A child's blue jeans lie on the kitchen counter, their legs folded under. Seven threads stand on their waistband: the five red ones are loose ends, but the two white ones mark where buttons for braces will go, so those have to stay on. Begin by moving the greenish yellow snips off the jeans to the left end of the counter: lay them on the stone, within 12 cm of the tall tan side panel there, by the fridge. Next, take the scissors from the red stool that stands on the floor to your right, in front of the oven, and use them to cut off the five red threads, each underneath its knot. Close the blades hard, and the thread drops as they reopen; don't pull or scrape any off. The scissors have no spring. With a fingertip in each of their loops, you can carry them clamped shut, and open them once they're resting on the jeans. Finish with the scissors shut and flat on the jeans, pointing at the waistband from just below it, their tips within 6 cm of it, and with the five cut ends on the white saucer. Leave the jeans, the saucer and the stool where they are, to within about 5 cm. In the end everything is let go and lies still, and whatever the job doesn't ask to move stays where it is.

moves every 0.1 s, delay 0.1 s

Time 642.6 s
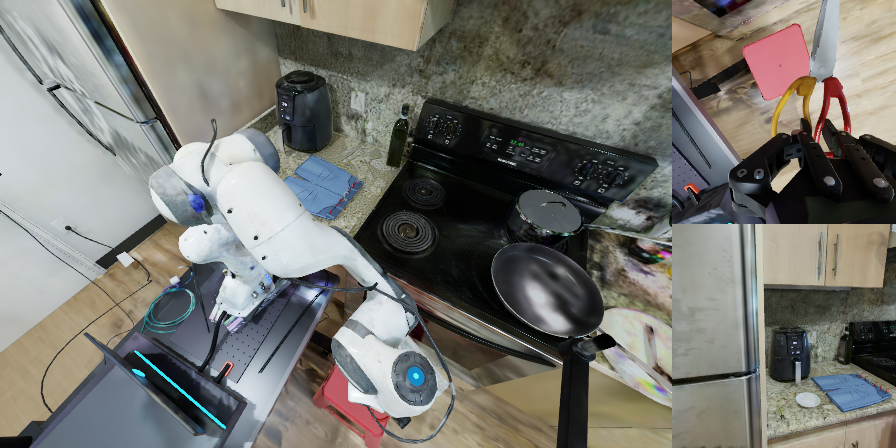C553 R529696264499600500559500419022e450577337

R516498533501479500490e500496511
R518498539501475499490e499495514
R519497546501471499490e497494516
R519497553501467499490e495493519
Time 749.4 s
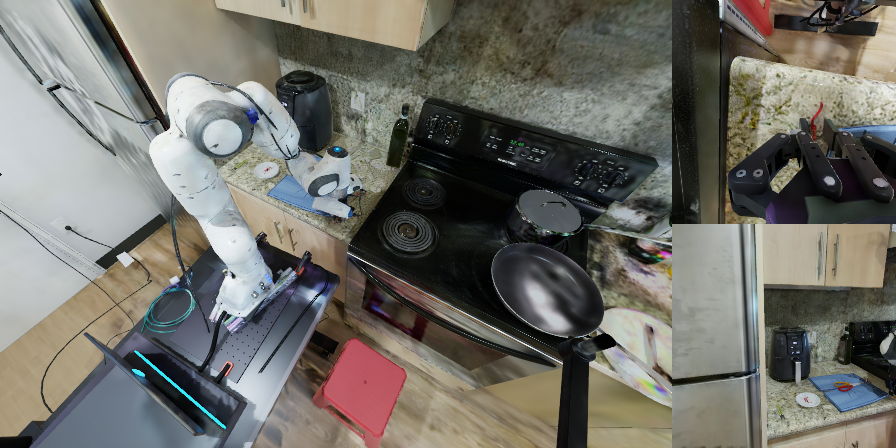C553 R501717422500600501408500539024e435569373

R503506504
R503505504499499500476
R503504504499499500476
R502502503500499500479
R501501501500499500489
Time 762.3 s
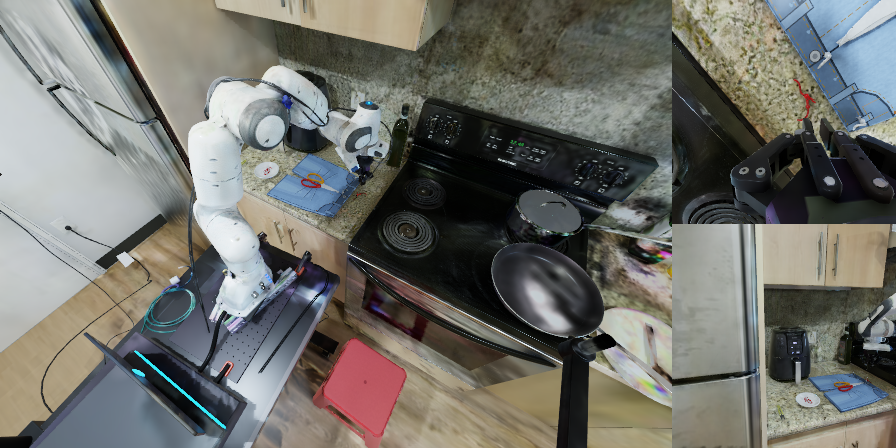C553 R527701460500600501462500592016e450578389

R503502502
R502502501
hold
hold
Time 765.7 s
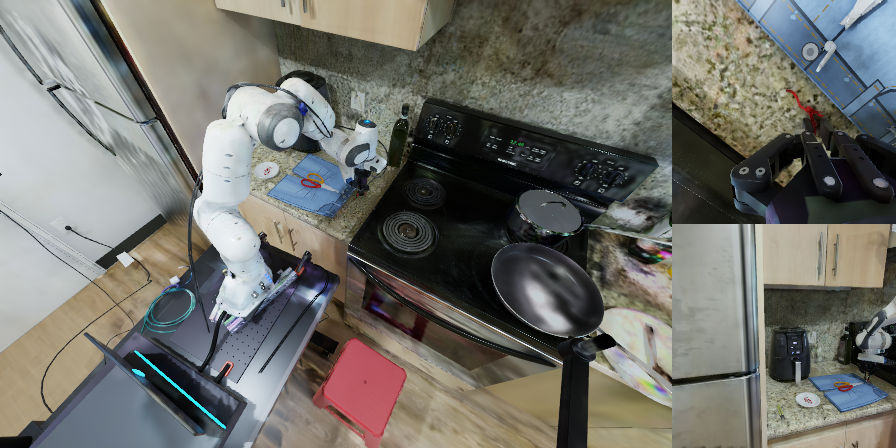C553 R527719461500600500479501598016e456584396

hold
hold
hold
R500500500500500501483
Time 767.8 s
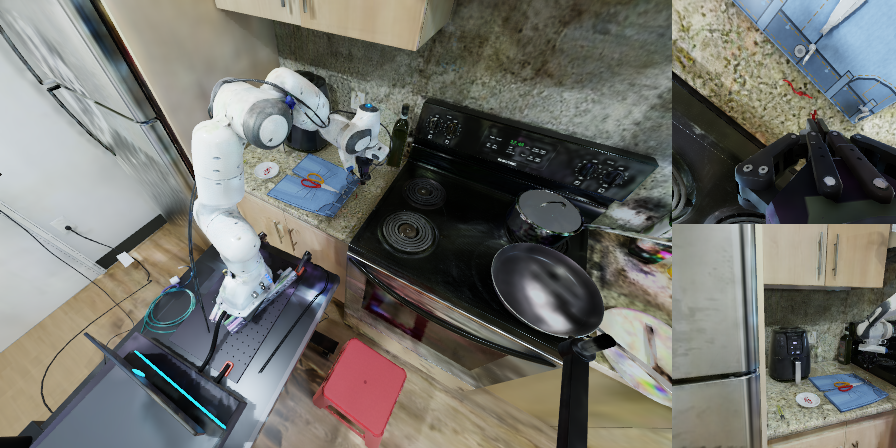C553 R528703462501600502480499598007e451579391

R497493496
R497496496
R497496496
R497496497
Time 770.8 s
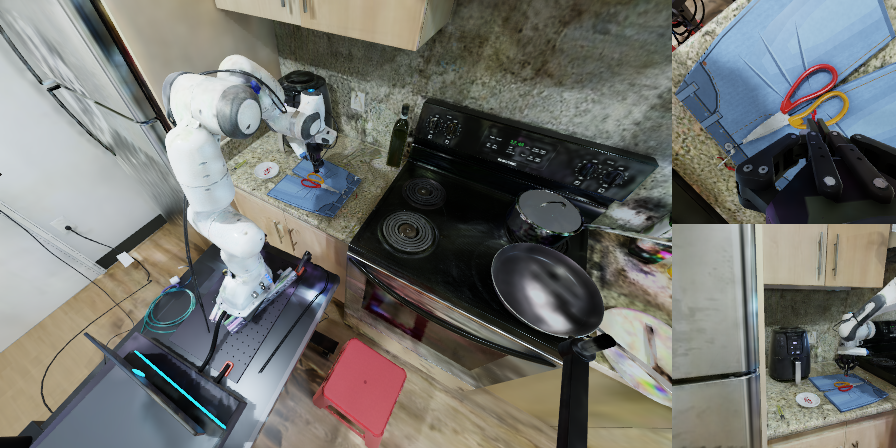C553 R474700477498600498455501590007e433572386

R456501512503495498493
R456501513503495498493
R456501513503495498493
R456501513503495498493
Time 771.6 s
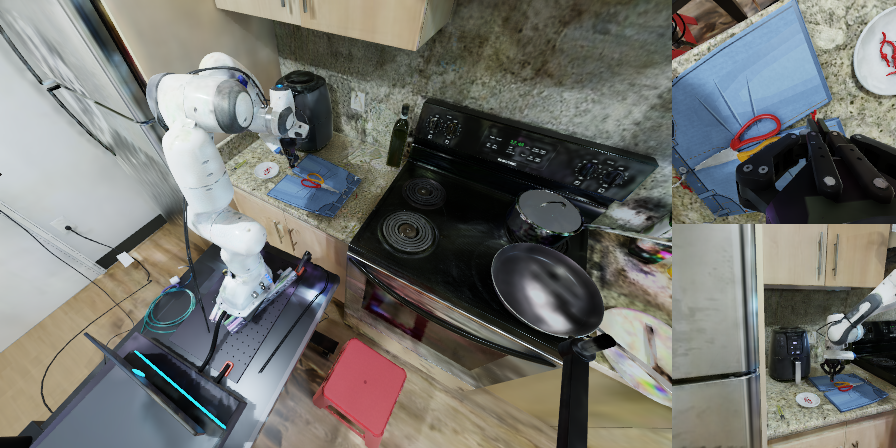C553 R446699485498600498444501583007e427571387

R458502515503495498493
R457502517503495499493
R457502519503494499493
R457502521502494499493
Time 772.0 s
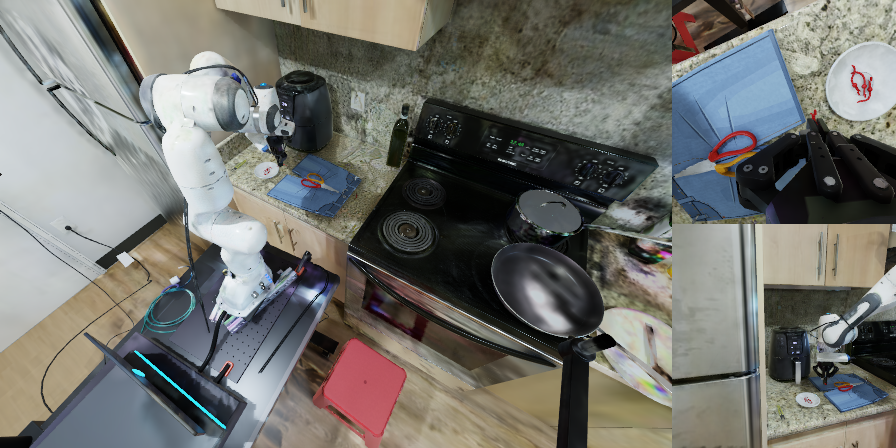C553 R432699488499600498439501579007e425571388

R457506522502494499493
R456511523501494500493
R458514522501494501493
R469527519501497501493
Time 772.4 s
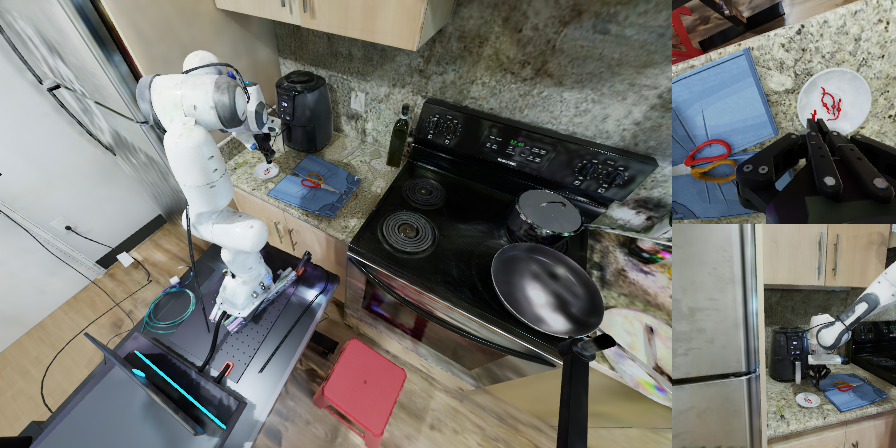C553 R419699492501600499433501574007e423572390

R479540516
R487544514
R492542513
R495537512
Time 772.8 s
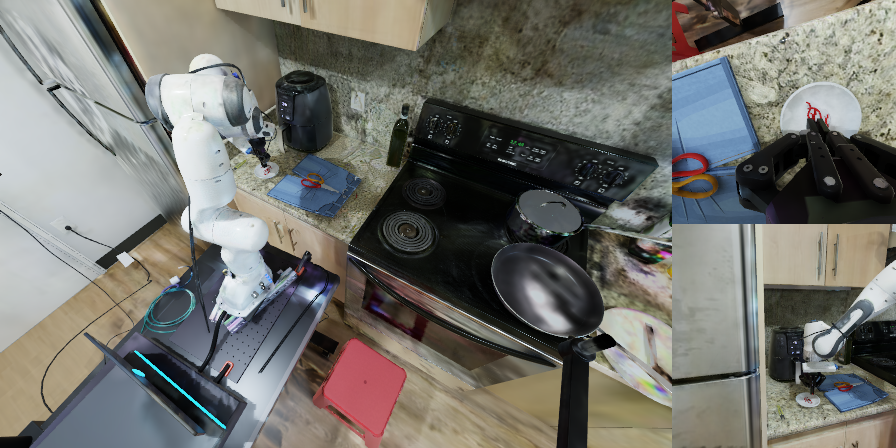C553 R413707493501600499431502573007e424575396

R497525511
R497515511
R497508510503500500514
R497504510503500500510
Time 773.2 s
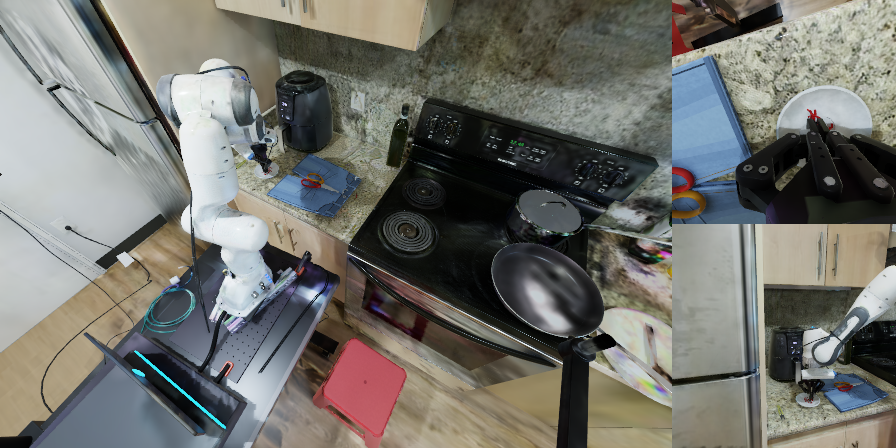C553 R412714494500600498431502573007e426577401

R497504509503501500510
R498504508
R498505506
R499504504
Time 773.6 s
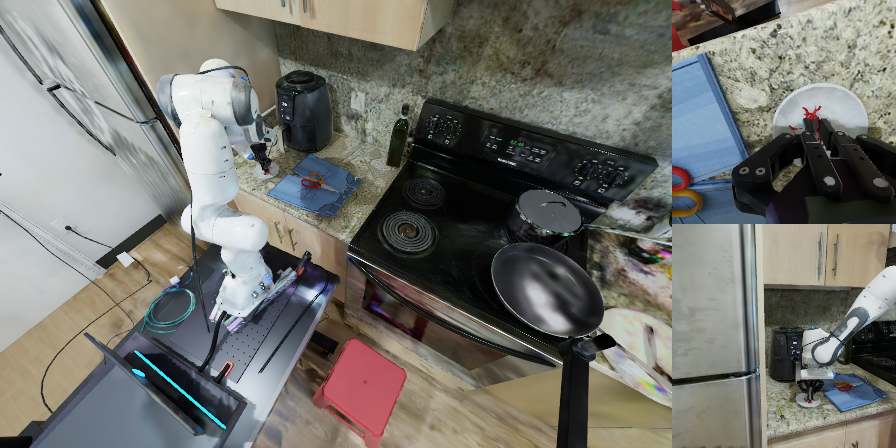C553 R412714495501600500432501573016e426578402

R499503503
R500501502
hold
hold
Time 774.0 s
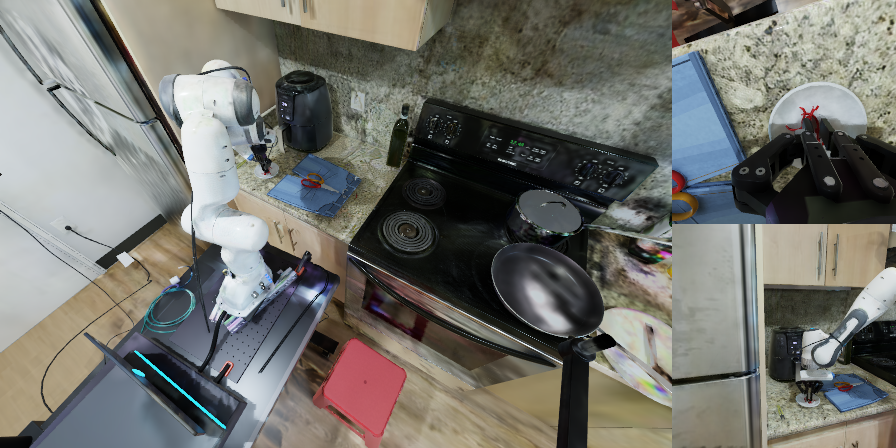C553 R412715496500600501432500573016e426578403

R500479499
R500460499
R500455497499499500505
R499456492498499500505
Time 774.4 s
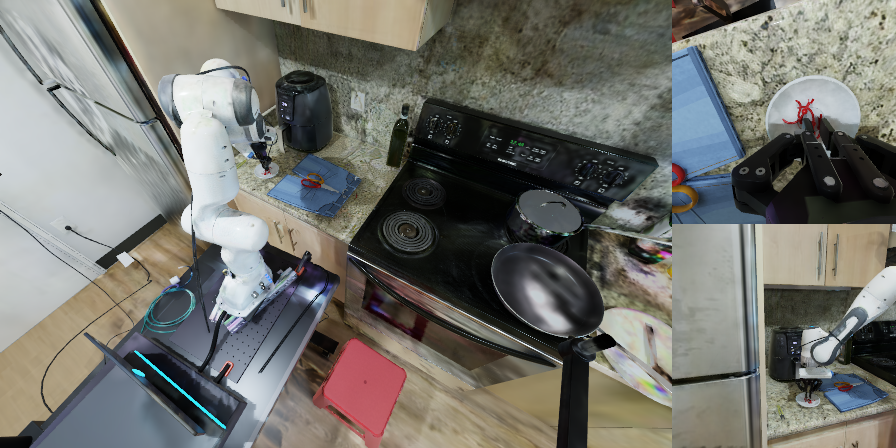C553 R412711499501600502433499574017e426578402

R498468489
R498481487497498502500
R498490488497498502500
R498495488497497502500
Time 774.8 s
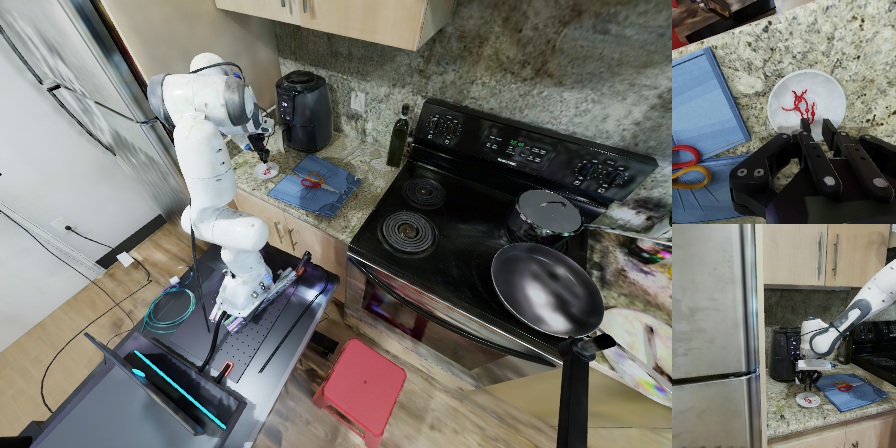C553 R412703499502600503433499575022e424575397

R498496488497497502500
R498496488497497502500
R499495490498498502500
R500495493
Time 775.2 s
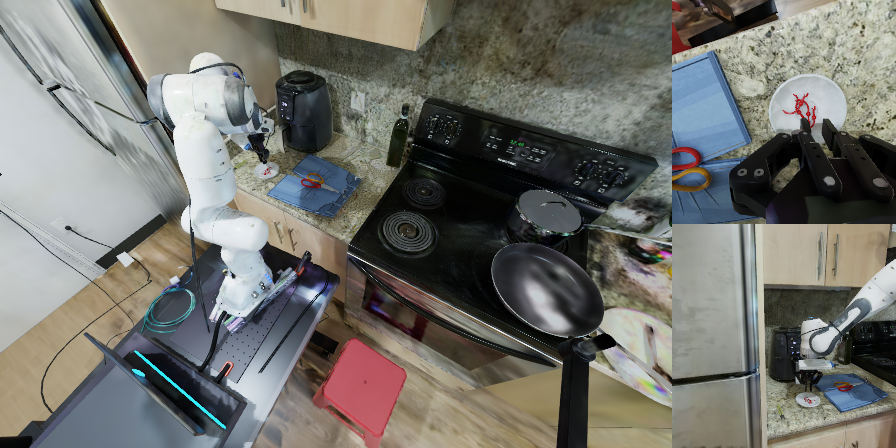C553 R412703498500600501432500574022e424575397

R501496495
R501498496
R500500497
hold
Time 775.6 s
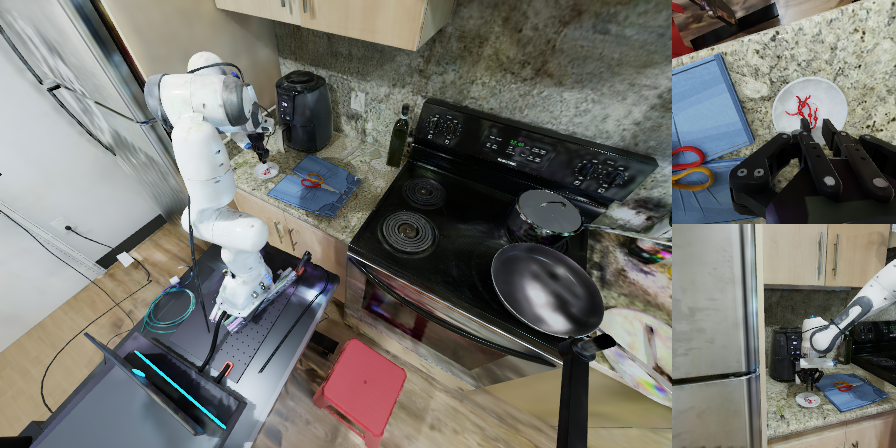C553 R412702496500600500432500573022e424574395

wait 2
R500501502
R500501502
R500501502
R500501502
R500501502
R500501502
R502501502e501501501
R509501503500499500500e502501501
R520501504500497500500e504501502
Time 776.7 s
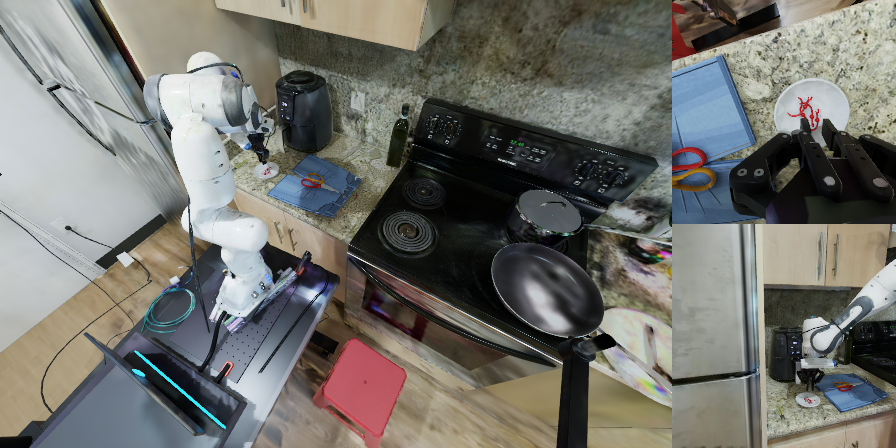C553 R412702496500600500432500573022e424574395

R533501504500495500500e507501502
R546501504500494500500e510501502
R557501504500493500500e513502502
R566501502500491501500e515502502
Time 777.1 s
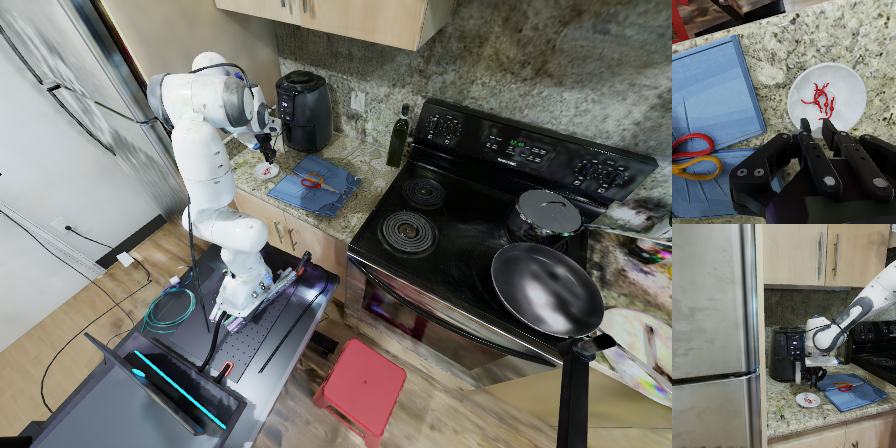C553 R422702496500600499429501570022e426574395

R574500500500490501500e516502501
R580500497500488501500e518503501
R584500493500487501500e519503501
R587501488500487501500e520503500
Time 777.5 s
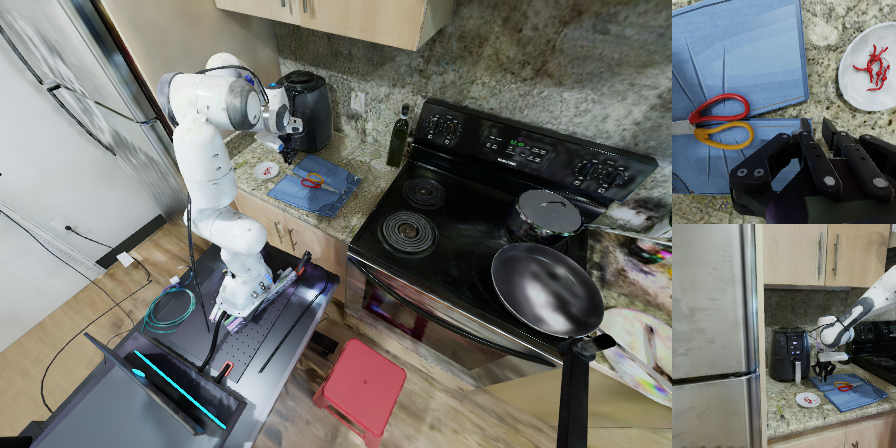C553 R445702494500600500422500563022e430574394

R588502483500486501500e521504500
R589502478500486501500e521504500
R588503473500486501500e522505499
R586503470500486500500e522505499
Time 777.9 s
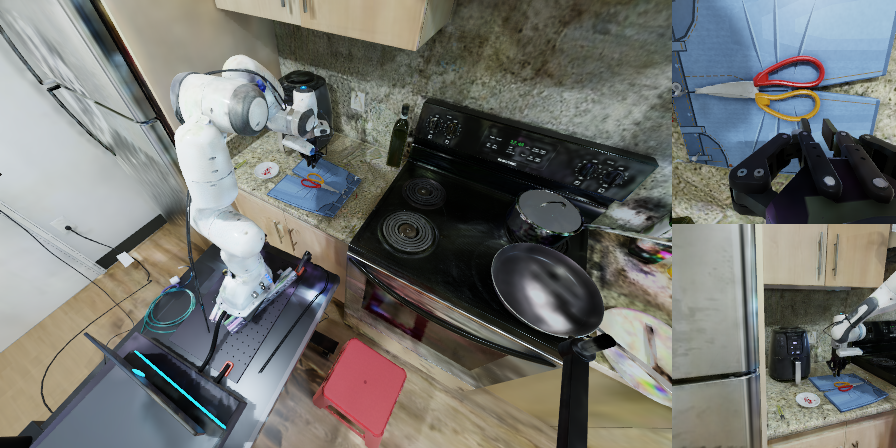C553 R473701487500600500415500553022e436574392

R582503467500486500500e521505499
R577503465500487500500e521505499
R571504464500487500500e520506499
R565504465499488500500e519506499
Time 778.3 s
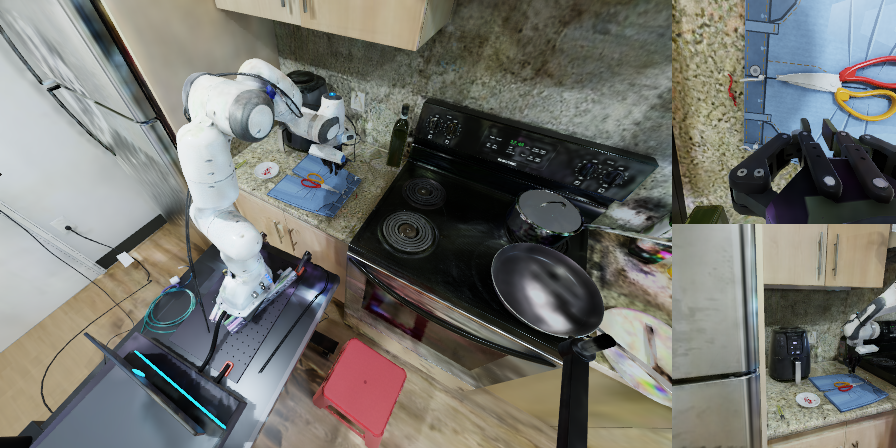C553 R499701474500600501409500541022e441575389

R557504467499489500500e517506500
R549503470499490501500e516506501
R540503475500491501500e514505501
R531503482499493501500e512505502
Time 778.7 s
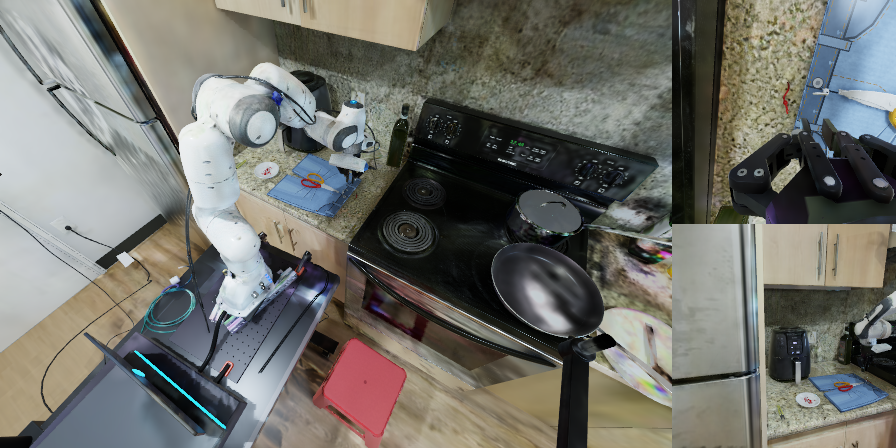C553 R516701462500600501405500532022e445575387

R522503489499495501500e510505504
R513503497499497501500e508505505
R507504502
R505504504
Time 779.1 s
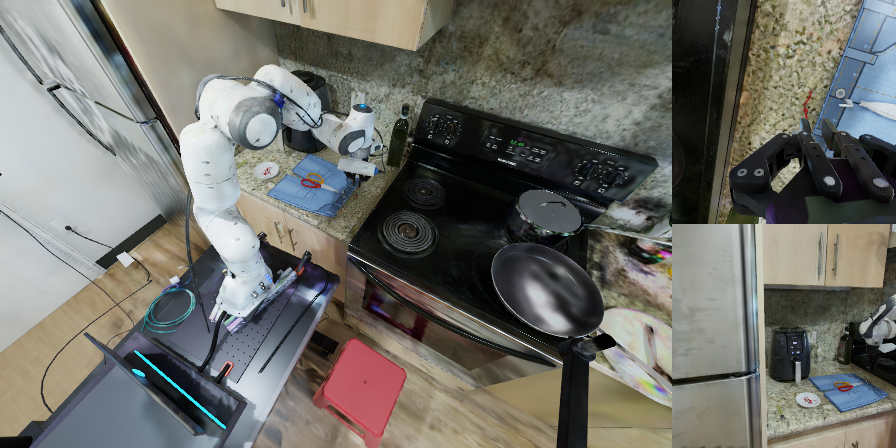C553 R522701457500600501404500529022e446575386

R504504504
R504503504
R505503504
R504503504
R503502503
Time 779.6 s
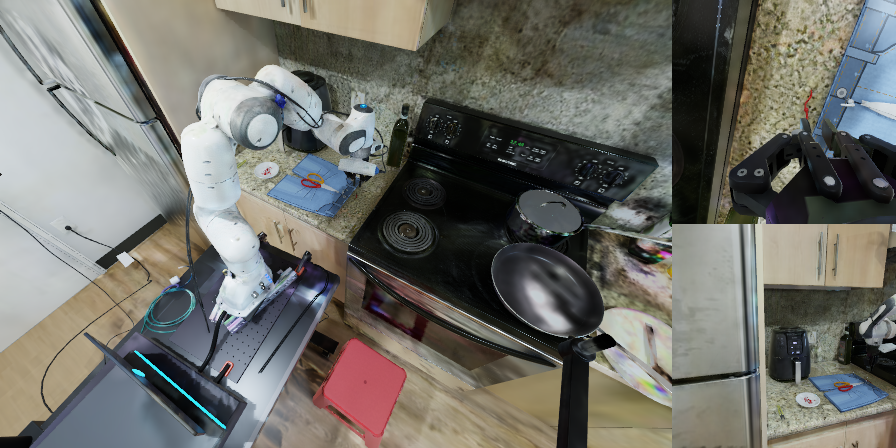C553 R522701457500600501404500528022e447576386

R502502502
hold
hold
hold
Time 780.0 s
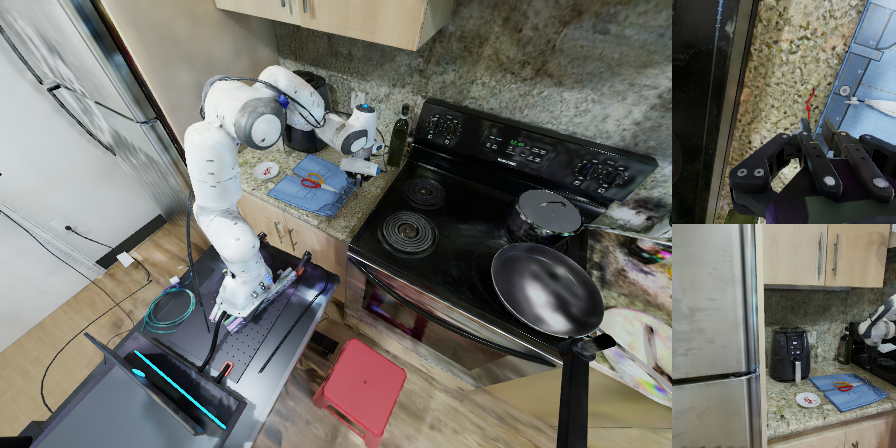C553 R523702458499600500404499527022e448576388

R499498499
R499499499
R499499499
R499499499
R499499499
R499499499
R498514499500499500500
R498529499
R499530499500498500500
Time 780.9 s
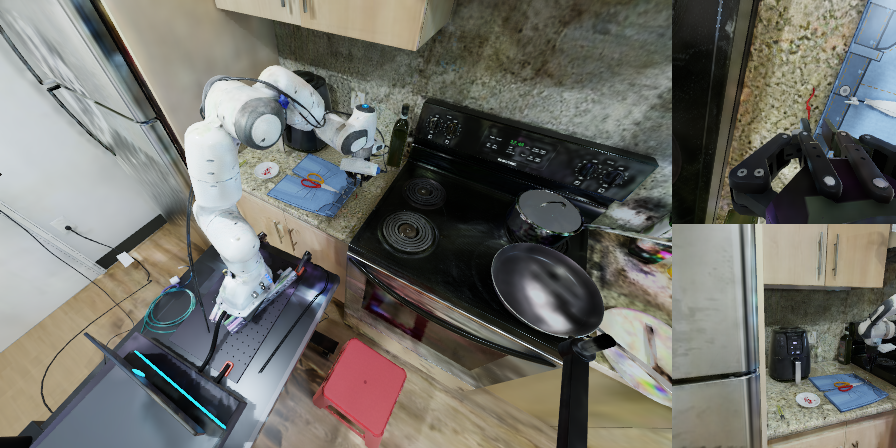C553 R523703458499600500404499527022e448577388

R501535501
R502536502
R502531503
R502526502
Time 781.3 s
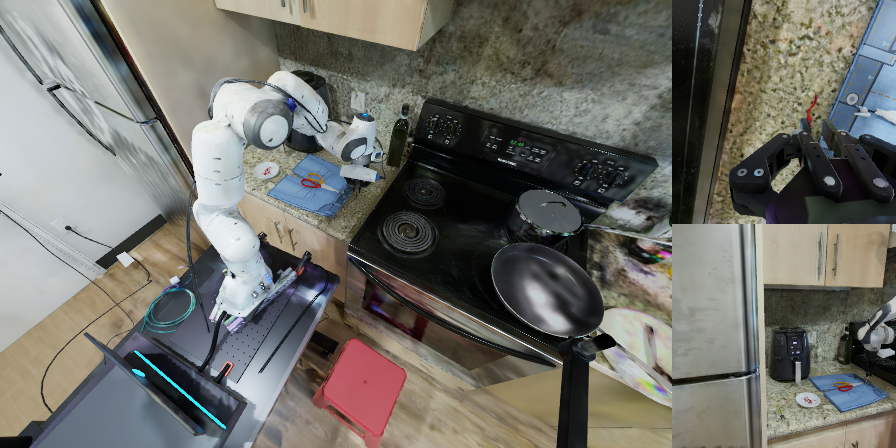C553 R522711457498600499403498526022e451579391

R502521502
R502518502502500498500
R502513502502500498500
R502509502
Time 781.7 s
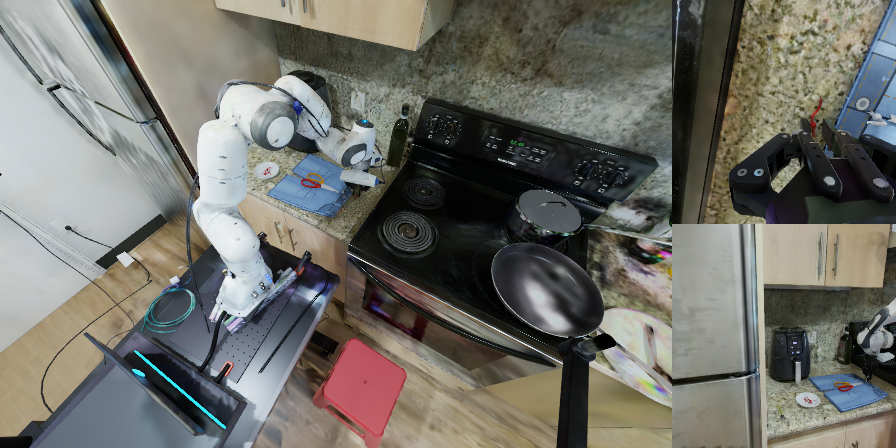C553 R522717458498600499403498526022e454581393

R502506502
R502505502
R502505502
R502505502
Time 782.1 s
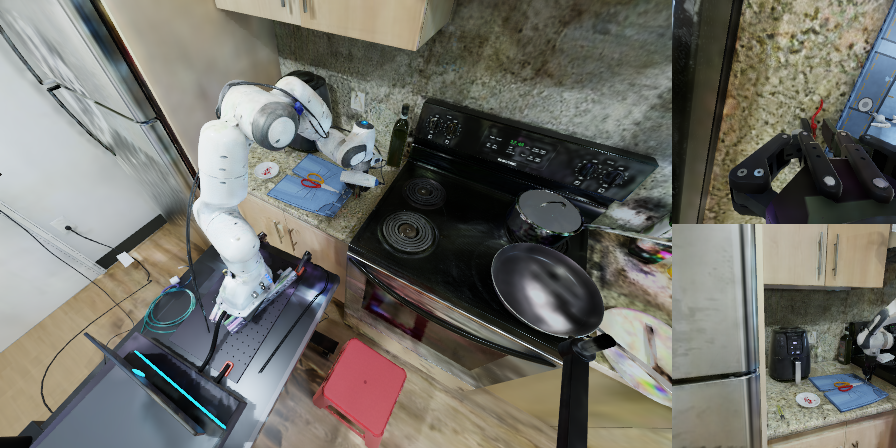C553 R523718458498600499403498526022e454581393

R501504501501500498478
R500503500501500499478
R499502500500500499481
R499500500500500500492
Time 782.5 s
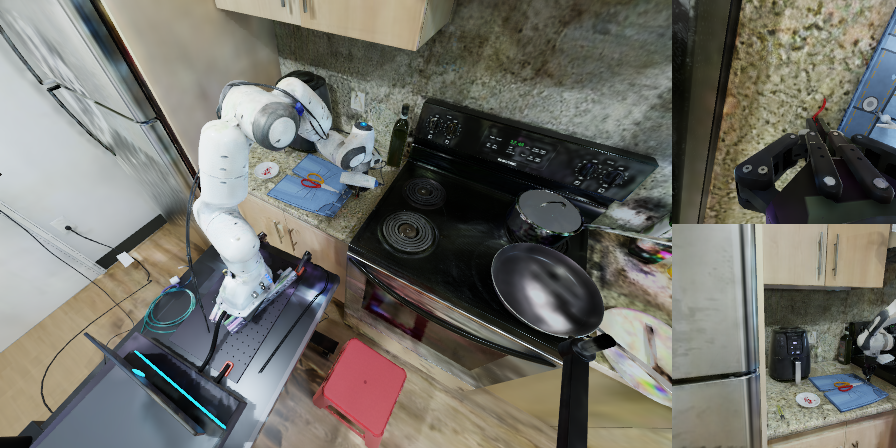C553 R523719458499600500403499526007e454582394

R499500500500500500493
R499500500500500500493
R499500500500500500493
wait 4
R499487500
R499473500
R499459500
R498448498
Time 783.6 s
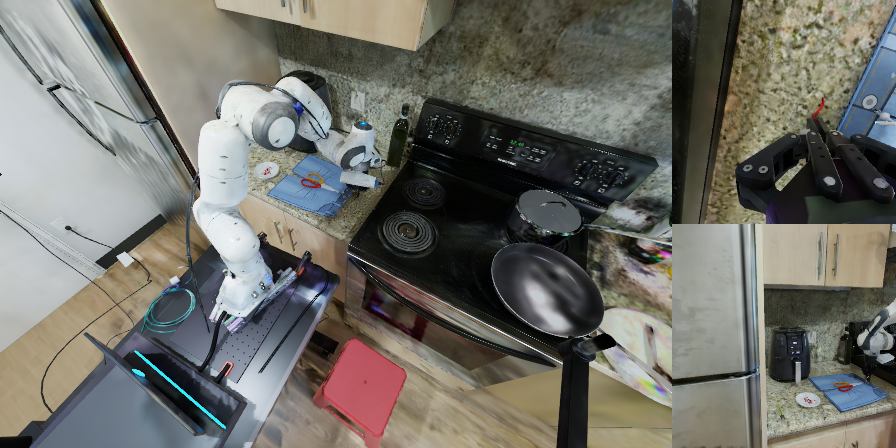C553 R523717459500600501403500526007e454581393

R497450497
R497456496
R497470496
R497482497
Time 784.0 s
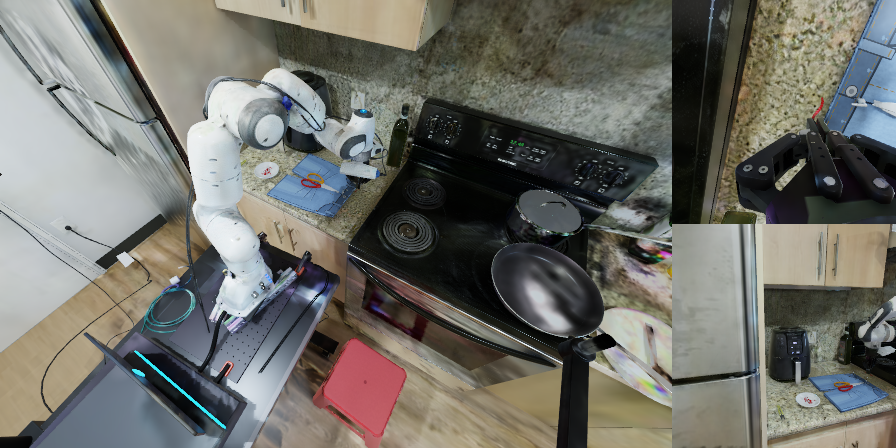C553 R523705459501600502403501526007e449577389

R498490497
R498493497
R498494497
R498494497
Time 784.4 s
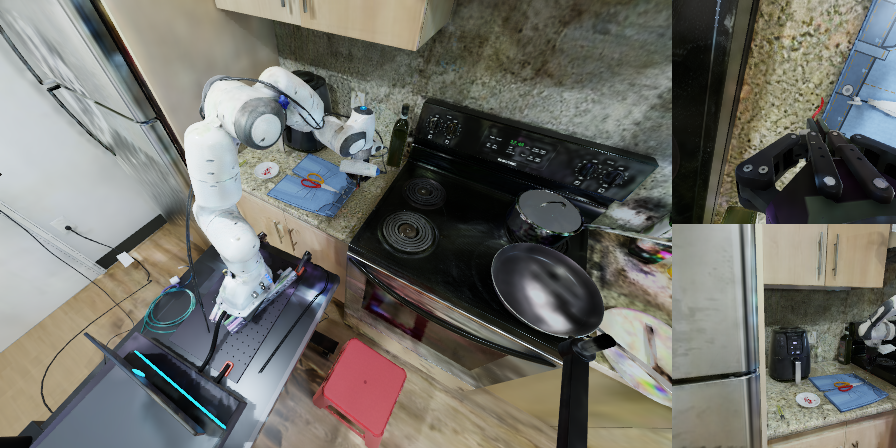C553 R523703459501600502403501526007e448576388

R499493499
R501493500
R501495500
R501497500
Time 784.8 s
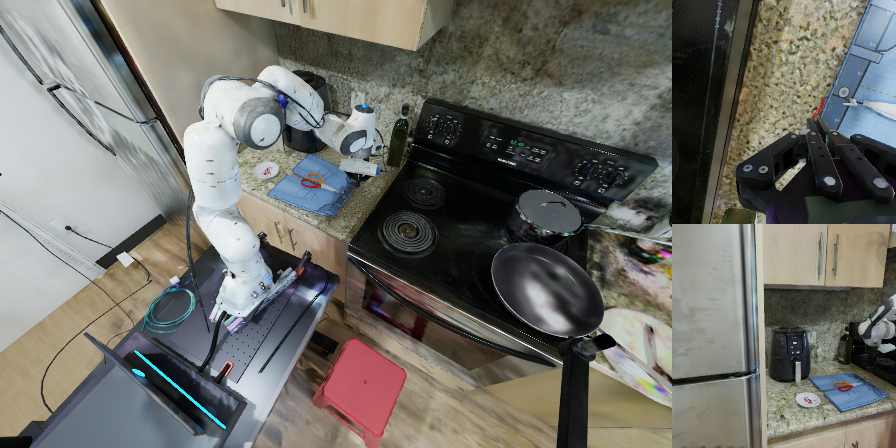C553 R523702458500600500403500526007e448576387

hold
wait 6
R487501505
R472501511
R467501512
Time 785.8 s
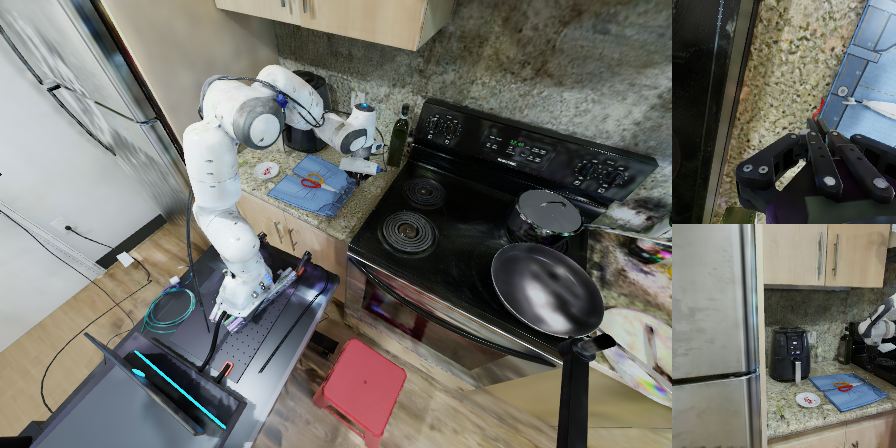C553 R522702459499600500403499525007e447576387

R459501514
R455499514
R456498513
R454498513
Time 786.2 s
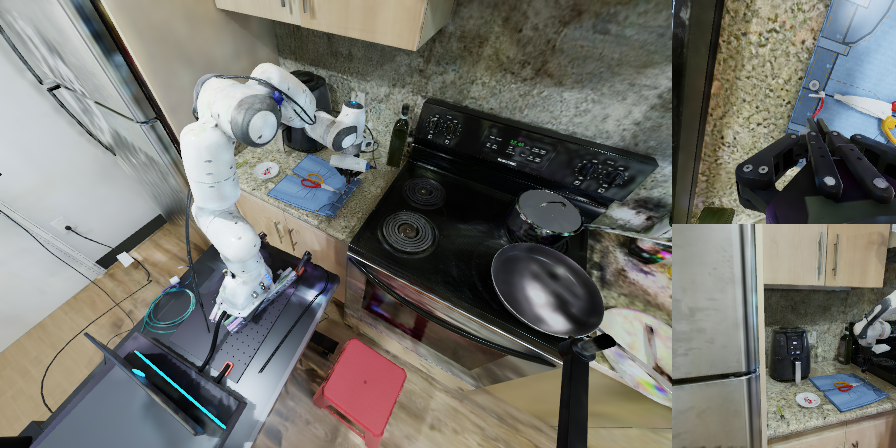C553 R511702464498600500403498525007e444575388

R454498513
R457499512501501497493
R457499512501501497493
R457500513501501497493
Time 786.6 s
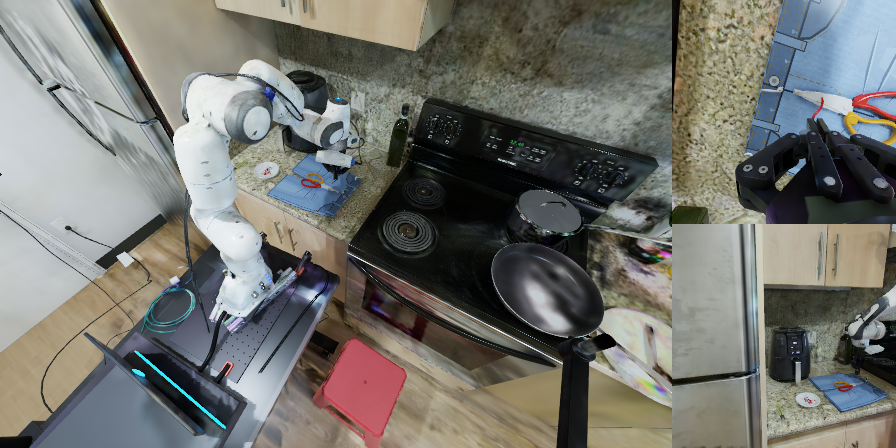C553 R497702469497600499403497525007e440574387

R459500513502501496493
R459500514502500496493
R458500513502500496493
R459500513501501497493
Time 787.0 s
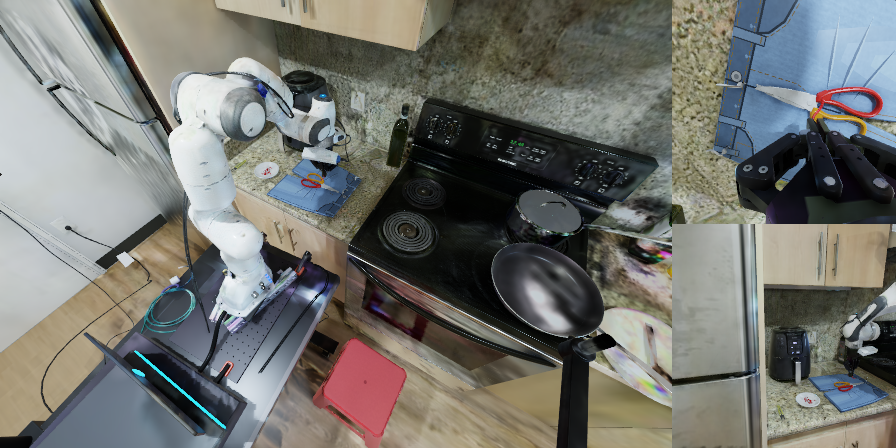C553 R484702474497600499403497525007e436573387

R459500513501501497493
R458500514502501497493
R460500513502501497493
R459500514502501497493
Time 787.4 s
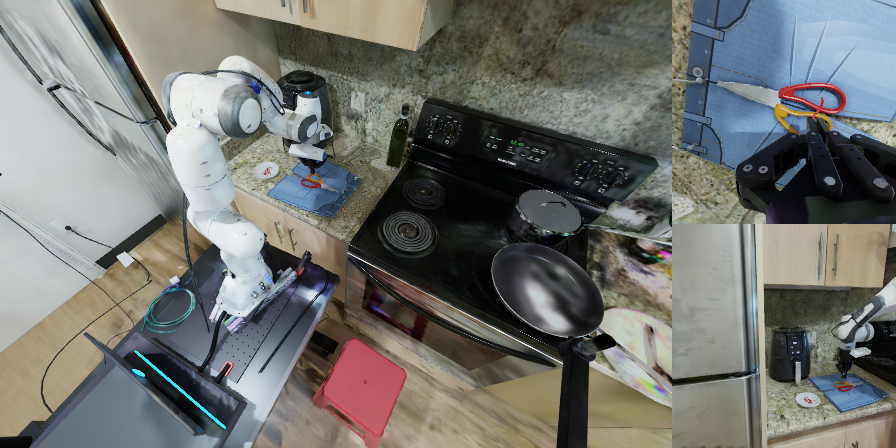C553 R471702479497600499403498525007e433572387

R459500514502501497493
R461500514502500497493
R460500515502500497493
R459500516502501497493
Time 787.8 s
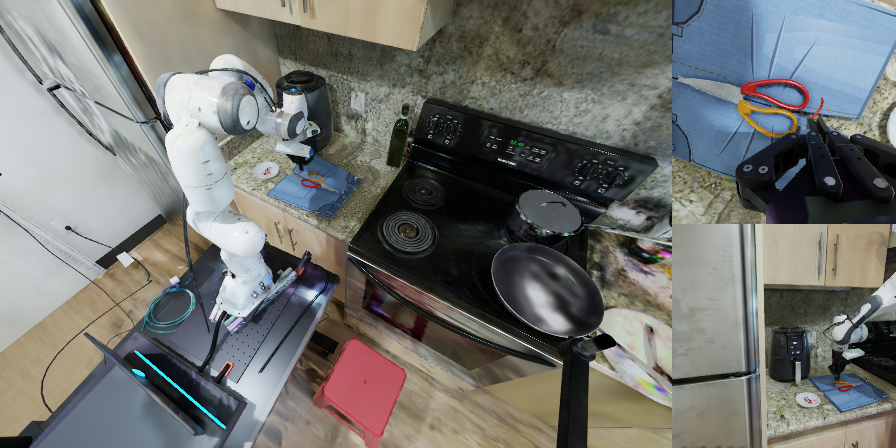C553 R458702483497600498403498525007e431572388

R461501516502501497493
R460501518502501498493
R459501519502501498493
R461501521
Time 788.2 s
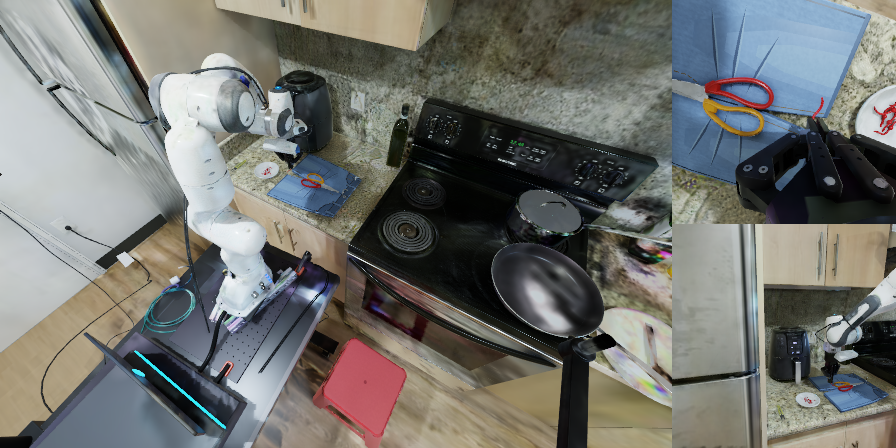C553 R445701487498600498403499525007e428572389

R460502522
R459504524
R460505523
R459508524
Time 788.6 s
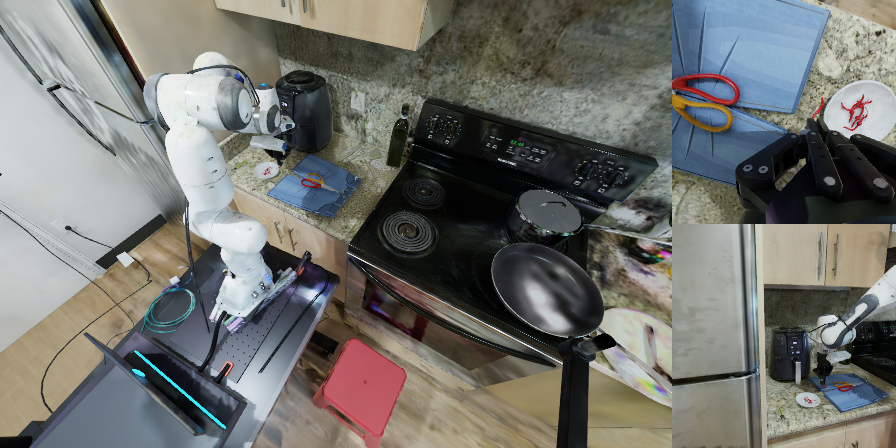C553 R432700491499600500403499525007e426572390

R458510524
R460511523
R470519519
R481525515
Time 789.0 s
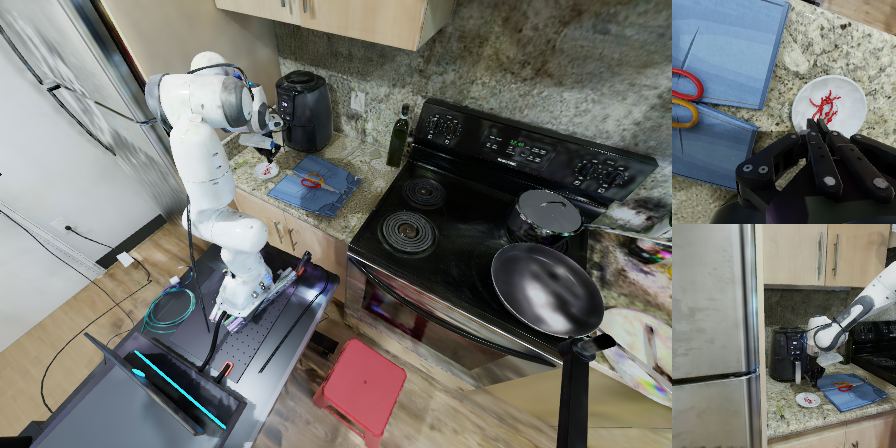C553 R420701496499600500403499525007e425574394

R489528512
R493528512
R493524511
R494519511
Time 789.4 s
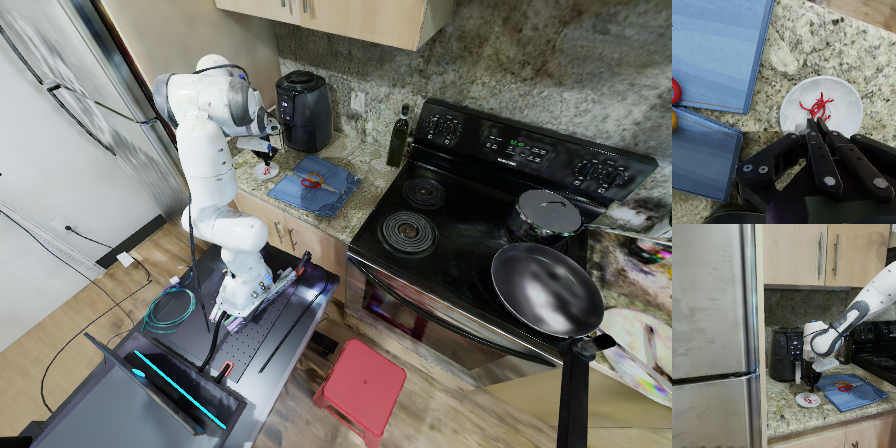C553 R416707497499600498403500526007e426576399

R495516510
R496515510
R497515509
R497516508
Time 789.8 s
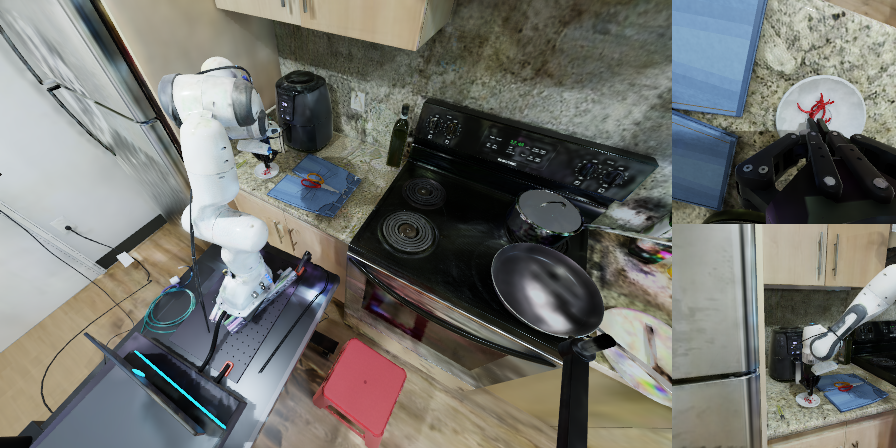C553 R415711497499600498403500526007e427578402

R498515508
R498512508
R498509508
R498507508
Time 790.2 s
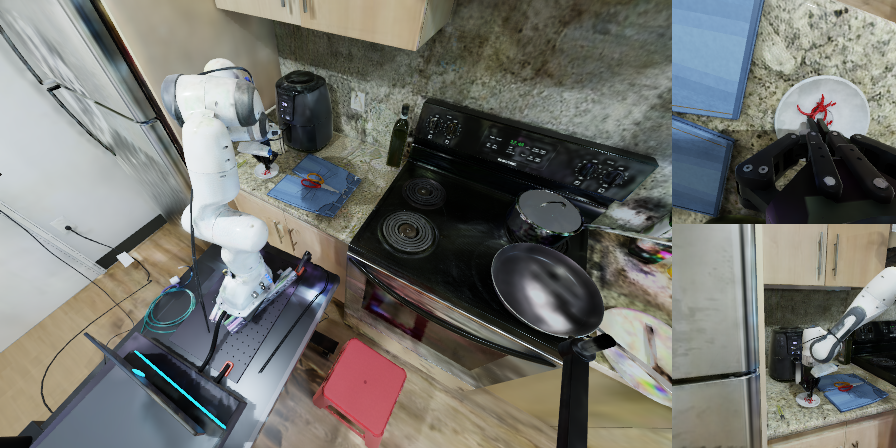C553 R415713498499600498403500526007e427579403

R498506508
R498506506
R499504504
R500503502
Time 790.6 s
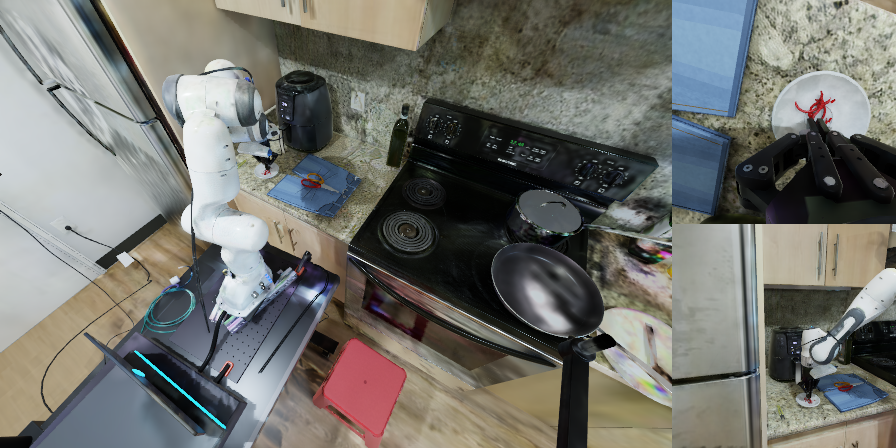C553 R415714499500600500403500526007e427579404

hold
hold
hold
hold
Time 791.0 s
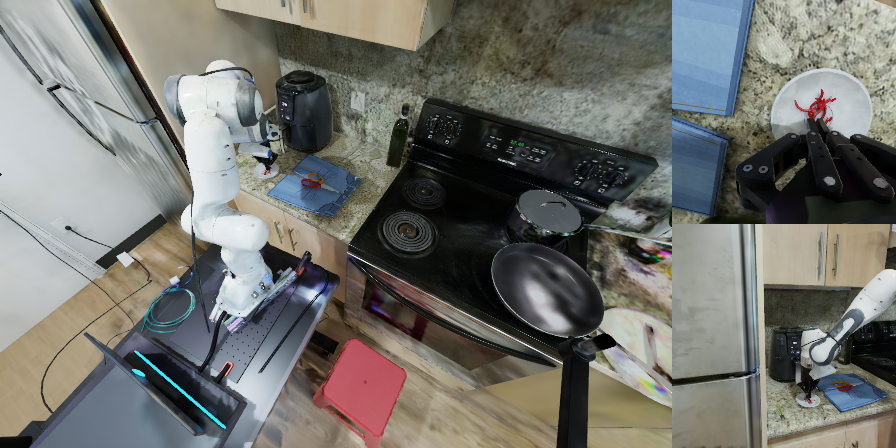C553 R415715500500600500403500526007e427580405

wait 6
R500499499500500500514
R500499499500500500510
R500499499500500500510
hold
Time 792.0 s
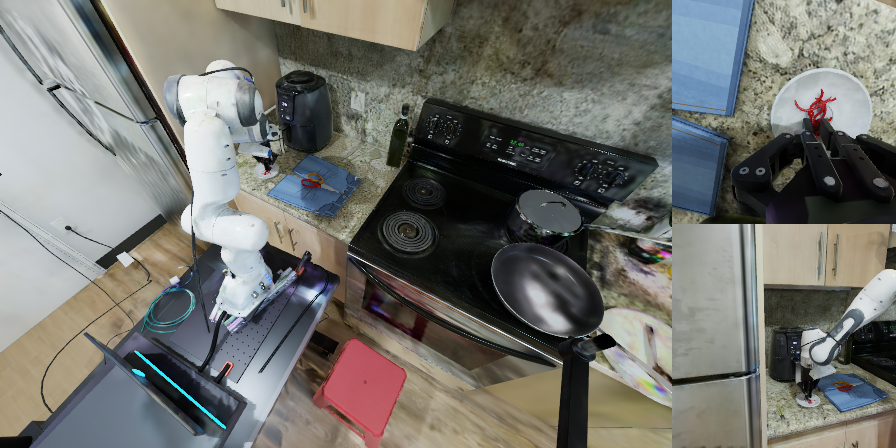C553 R415715500500600500403500526016e427580405

hold
hold
hold
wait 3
R500483499500500500540
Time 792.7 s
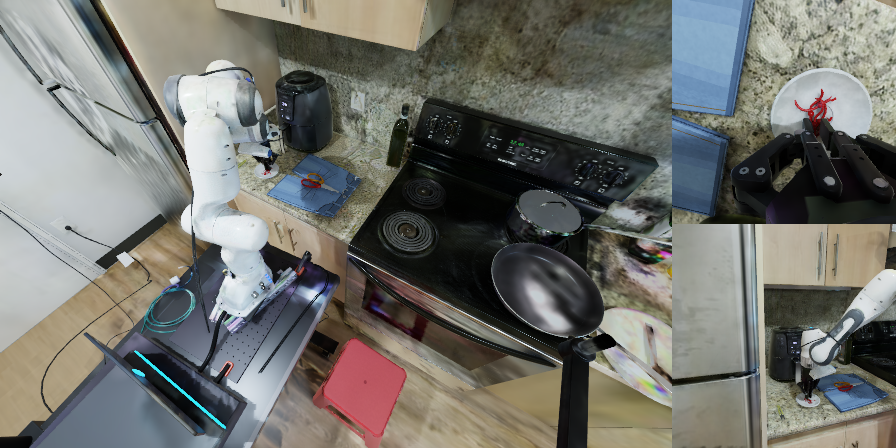C553 R415715500500600500403500526016e427579405

R500467499500500500540
R500449498500500500540
R499438496499500501540
R499433495498499501540
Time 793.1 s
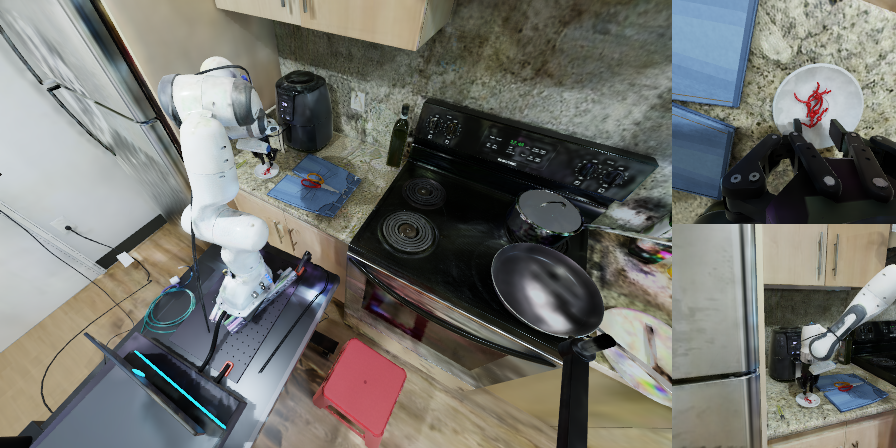C553 R415707501501600502404500527044e426577401

R499433494498498501531
R499453494498497502521
R498474494498497502512
R498492495497497503500
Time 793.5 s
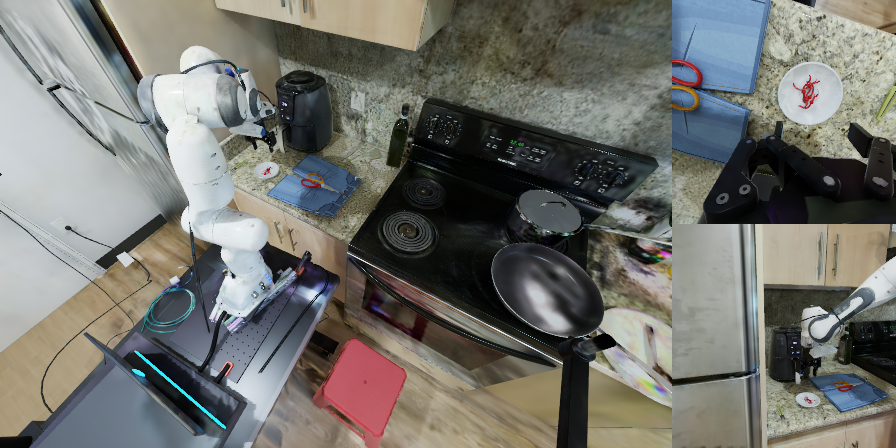C553 R415689501503600503404502528079e423573391

R498501496497498503500
R498503496497498504500
R497503497497498504500
R498502498498498503500
